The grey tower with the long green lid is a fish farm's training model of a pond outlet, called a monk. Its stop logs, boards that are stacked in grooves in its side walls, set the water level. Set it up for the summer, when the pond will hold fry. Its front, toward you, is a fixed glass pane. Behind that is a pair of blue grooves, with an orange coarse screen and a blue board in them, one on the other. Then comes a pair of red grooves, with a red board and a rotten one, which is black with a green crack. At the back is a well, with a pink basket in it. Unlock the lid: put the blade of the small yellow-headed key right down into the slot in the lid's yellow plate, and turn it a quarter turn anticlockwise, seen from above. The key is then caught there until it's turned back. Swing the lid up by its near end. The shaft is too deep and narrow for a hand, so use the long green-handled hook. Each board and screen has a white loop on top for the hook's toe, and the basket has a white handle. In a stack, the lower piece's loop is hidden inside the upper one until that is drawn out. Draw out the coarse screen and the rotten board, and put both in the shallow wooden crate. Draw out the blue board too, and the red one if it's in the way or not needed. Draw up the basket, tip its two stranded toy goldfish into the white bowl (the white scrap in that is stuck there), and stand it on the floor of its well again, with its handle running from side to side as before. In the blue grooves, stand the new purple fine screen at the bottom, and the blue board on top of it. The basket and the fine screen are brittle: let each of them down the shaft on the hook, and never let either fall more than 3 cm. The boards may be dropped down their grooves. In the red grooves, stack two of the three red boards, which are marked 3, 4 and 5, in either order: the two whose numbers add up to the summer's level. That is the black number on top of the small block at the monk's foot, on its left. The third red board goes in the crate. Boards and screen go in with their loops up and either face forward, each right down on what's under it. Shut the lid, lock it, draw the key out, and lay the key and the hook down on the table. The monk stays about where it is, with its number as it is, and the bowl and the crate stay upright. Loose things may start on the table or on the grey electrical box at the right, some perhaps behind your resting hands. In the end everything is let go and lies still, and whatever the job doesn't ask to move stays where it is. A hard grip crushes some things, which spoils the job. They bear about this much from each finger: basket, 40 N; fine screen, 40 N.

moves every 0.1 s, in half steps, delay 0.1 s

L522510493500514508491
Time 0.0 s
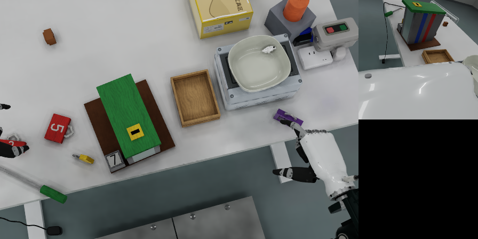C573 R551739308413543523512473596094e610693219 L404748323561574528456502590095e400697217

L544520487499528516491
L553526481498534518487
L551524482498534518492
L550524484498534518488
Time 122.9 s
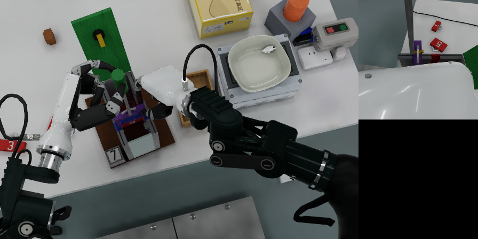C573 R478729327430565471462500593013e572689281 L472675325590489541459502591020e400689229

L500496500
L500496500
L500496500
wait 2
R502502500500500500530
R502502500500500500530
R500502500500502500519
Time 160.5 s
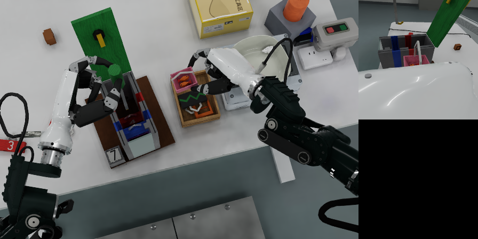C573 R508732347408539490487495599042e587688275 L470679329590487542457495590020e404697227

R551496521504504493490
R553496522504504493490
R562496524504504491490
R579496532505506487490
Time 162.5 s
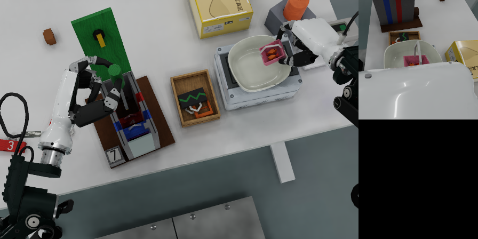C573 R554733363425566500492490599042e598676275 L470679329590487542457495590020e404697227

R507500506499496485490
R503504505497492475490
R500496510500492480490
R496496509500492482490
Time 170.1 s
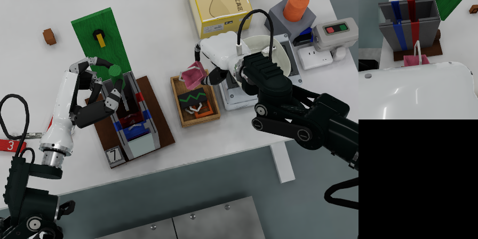C573 R508730348436575485477500597042e584675284 L470679328589487543456495590020e404696227

R454514478493500523490
R456516478493500523490
R444512477494502529490 Le496492501
R456516478493502521490 Le496492501
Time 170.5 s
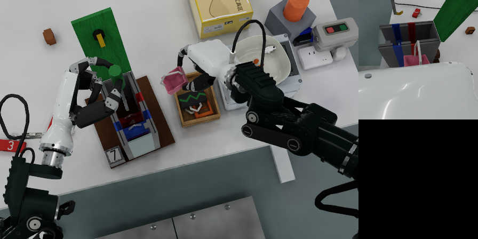C573 R497730345423561483477498597042e581680283 L470679328589487543456496590020e404696227

R454518476493502523490
R442514477493502531490
R454516476493500521490e477524493
R458516478493500521490
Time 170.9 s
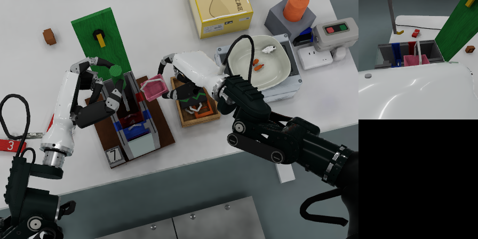C573 R487732341413545482479498598042e576687281 L470679328589487543456495590020e404696227

R455510482495500523490
R454516478493500521490
R472512486495502513490
R478508489495502511490
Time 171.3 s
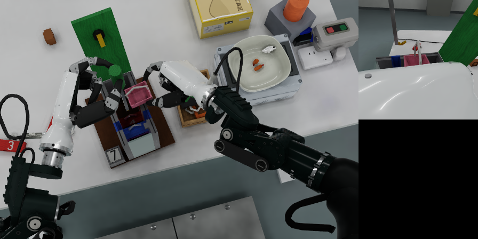C573 R478734337407531481479498598042e570692279 L470679328589487543456495590020e404696227

R478506489497500512490
R476508489497500512490
R481508492496502509490
R485508493496502507490
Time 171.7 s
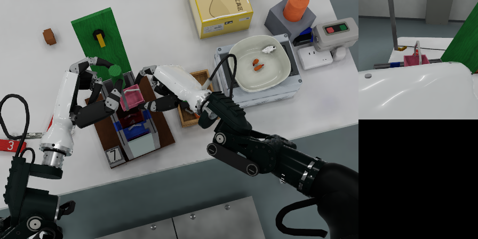C573 R475734336405524481480498598042e568695278 L470679328589487543456495590020e404695227

R487506493499500506490
R489506494499500506490
R491506494497500505490
R491506494497502505490
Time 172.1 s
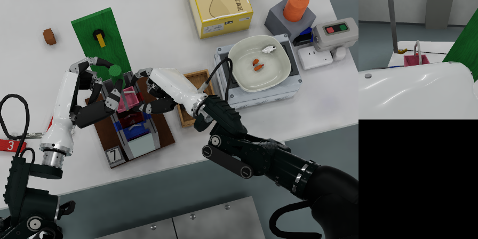C573 R472735335404520481480498598042e565696277 L470679328589487543456495590020e404695227

R491506496499502506490
R495504497
R498504498e499496504
hold
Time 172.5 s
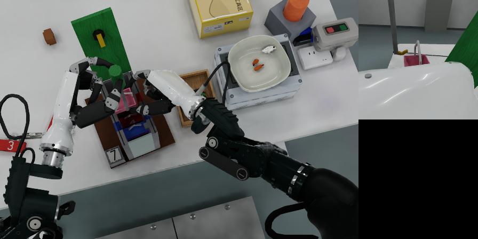C573 R471735334403517481481498598042e564697276 L470679328589487543456495590020e404695227

hold
hold
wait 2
R505500503496496499490 L497500505
R509498504493492496490 L495500513
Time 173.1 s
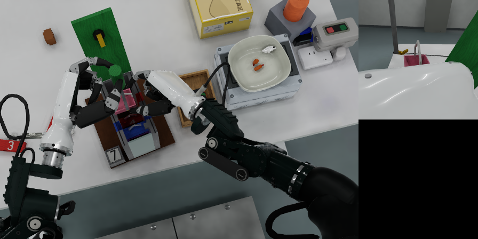C573 R471735334403517480480499598042e564696277 L470679328589487543456495590020e404695227

R508496508495496497490 L491500521
R505496507 L491496523
L493496521
L494496517
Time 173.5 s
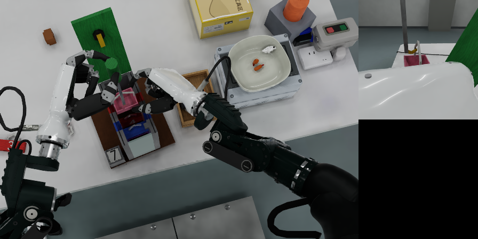C573 R472735335404517477477502597042e565695278 L468679332589488543456495590020e404695229

L497496512
L499492506
L502488502
L502490500
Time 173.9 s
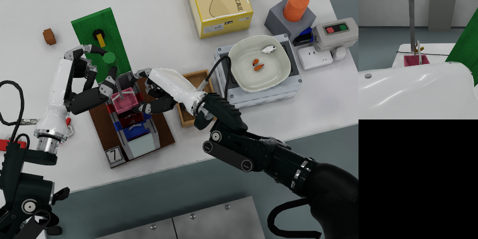C573 R472735335404518477477502597042e565695278 L467679334589488543456495590020e405694230

L502490500
L500488500
L500488500
L500494500
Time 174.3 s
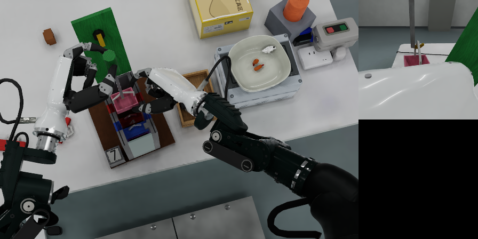C573 R472735335404518477477502597042e565695278 L467677334589487543456495590020e405694230

Le494490501
Le494490501
hold
L500496500
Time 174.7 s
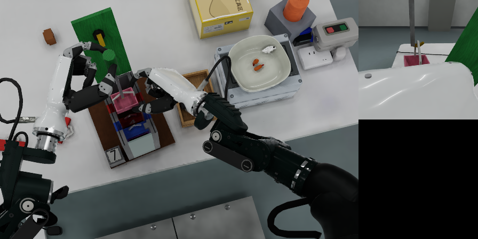C573 R472735335404518477477502597042e565695278 L467676334589487543456495590020e404692231

L500496500
hold
hold
hold
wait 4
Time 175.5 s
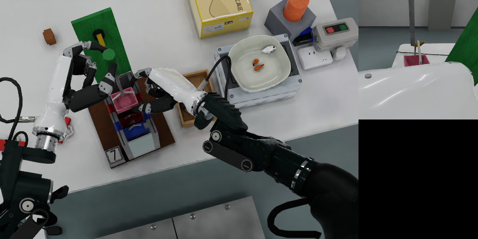C573 R472735335404517477477502597042e565695278 L467676334589487543456495590020e404692231

R500500498500500500530
R500500498500500500530
R498500500500500500519
R498500500500500500505
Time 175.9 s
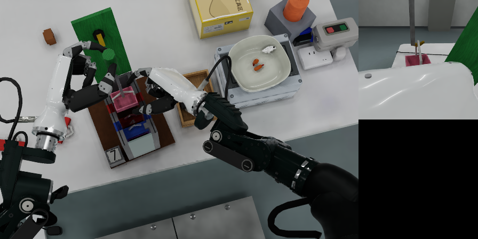C573 R472735335404518478477502597061e565695278 L467676334589487543456495590020e404692231

hold
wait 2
R518492504
R539484509
R558482515
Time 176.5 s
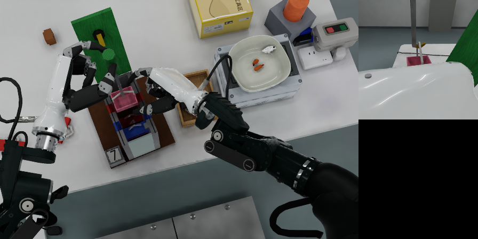C573 R473733335404517477477502597063e567694278 L467676334589487543456495590020e404692231

R560484517
R538492512
R517498506 L493502515
L488504528
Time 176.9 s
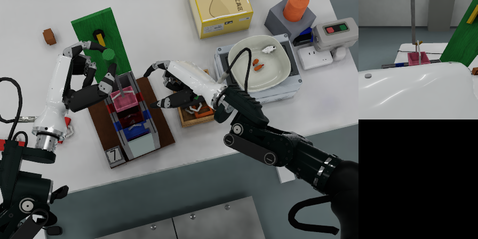C573 R482731337404518478478502597063e574692278 L467676335589487543456495590020e404692231

L491502525
L493498521
L493498521
L492498519e500488510
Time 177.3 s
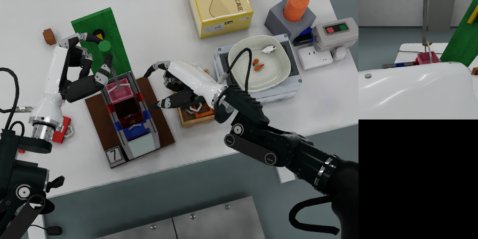C573 R482731337404518478478502597063e574692278 L465677339589488543456495590020e405692233

L495498515e500488510
L493500513
L496500507
L499504504
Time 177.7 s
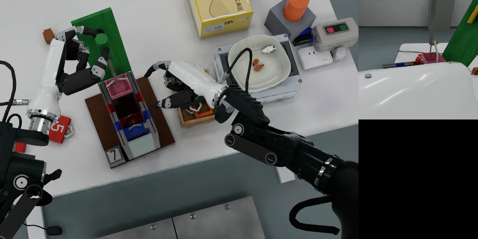C573 R482731337404518478478502597063e574692278 L464677342589487543456495590020e405690234

L501506504
L501510506
L501512504
L502508502
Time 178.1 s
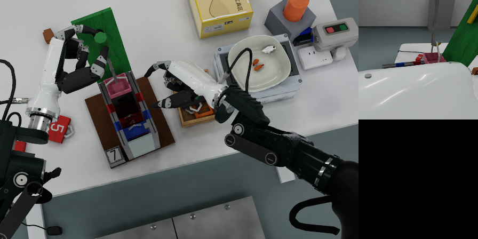C573 R482731337404518478478502597063e574692278 L463678343589487543456495590020e405690234

L502506500
L502504500
hold
hold
hold
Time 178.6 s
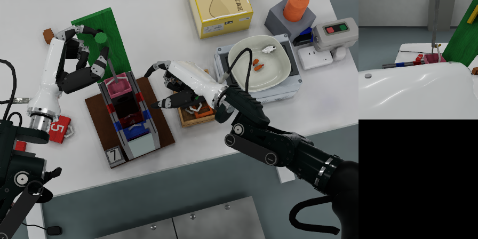C573 R482731337404518478478502597063e574692278 L463678343589487543456495590020e405691234

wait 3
L500502498
L501502496500496500490
L503506497
L503510497
L500512498
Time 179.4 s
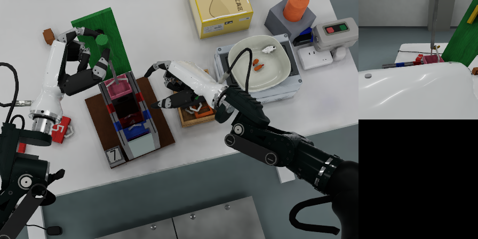C573 R482731337404518478478502597063e574692278 L464680342589487545455495589020e406691234

L500512500
L500508502
L500504502
hold
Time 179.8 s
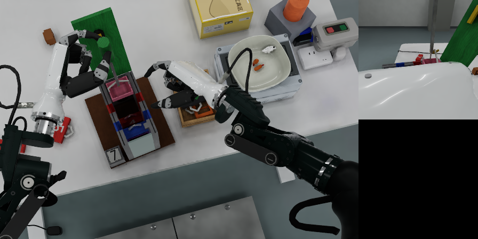C573 R482731337404518478478502597063e574692278 L464681342589487545455495589020e406692234

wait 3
L498518500
L498538500
L500562500
L500572502
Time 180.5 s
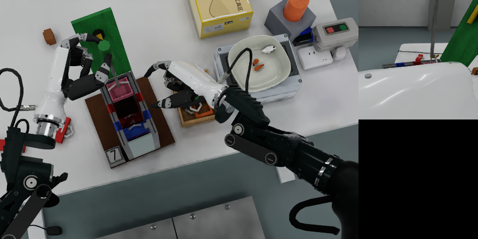C573 R482731337404518478478502597063e574692278 L464686342589487544455495589020e407694233

L500558502
L500558500496500499490
L500564500
L500558500
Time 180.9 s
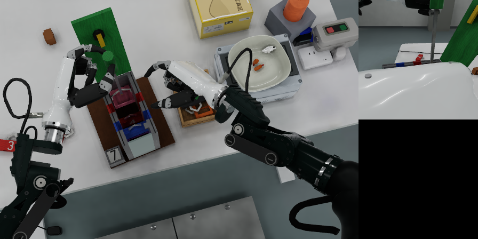C573 R482731337404518478478502597063e574692278 L463698343589487545454495589020e409699231

L500558500
L500564502
L500560500
L502544500
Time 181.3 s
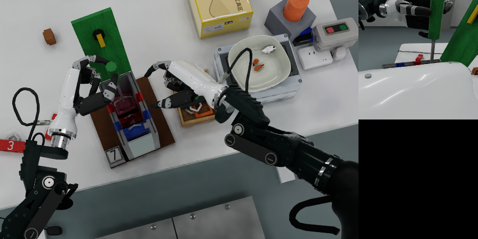C573 R482731337404518478478502597063e574692278 L463710343589488545454496589020e413703230

L502540500498502500490
L500538500
L500532500
L502516500
